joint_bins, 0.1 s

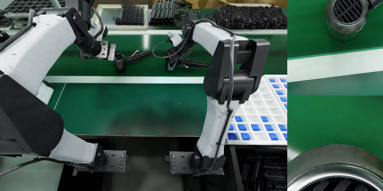R joints 3 129 110 -49 -12 -25, 521 -142 91, 35 22 -91, 50 -87 -2, 74. L joints 2 97 88 -53 3 7, 419 202 202, 47 -4 -88, -10 -99 0, 98. Camera 26 9 574, 46 2 -89, 2 -100 -2

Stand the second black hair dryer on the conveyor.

128 130 124 135 129 128 84 128 128 127 128 128 128 254
